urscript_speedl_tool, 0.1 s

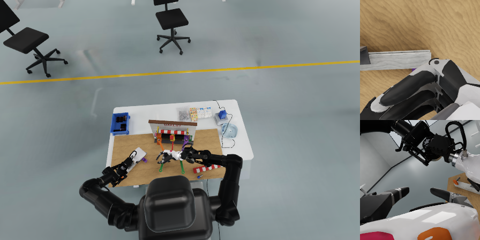R -147 1060 284, -88 8 -47, -35 56 75, 31, tips -25 118 189, -26 169 196, -32 130 140, -50 131 137, -69 135 136. L -294 1270 362, 2 100 0, 65 -1 76, 32, tips 25 121 190, 26 172 195, 33 132 138, 50 134 137, 68 137 134. Camera 1314, 0 87 49, 100 0 0

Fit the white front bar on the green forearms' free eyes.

speedl(in_tool([0.000, 0.000, 0.000, 0.00, 0.00, 0.00]), a=5) # right
rq_move(161) # right
set_thumb([0.000, 0.000, 0.000]) # right
set_index([0.000, 0.000, 0.000]) # right
set_middle([0.000, 0.000, 0.000]) # right
set_ring([0.000, 0.000, 0.000]) # right
set_little([0.000, 0.000, 0.000]) # right
speedl(in_tool([-0.001, -0.003, 0.046, 0.00, 0.00, 0.00]), a=5) # left
rq_move(159) # left
set_thumb([0.000, 0.000, 0.000]) # left
set_index([0.000, 0.000, 0.000]) # left
set_middle([0.000, 0.000, 0.000]) # left
set_ring([0.000, 0.000, 0.000]) # left
set_little([0.000, 0.000, 0.000]) # left
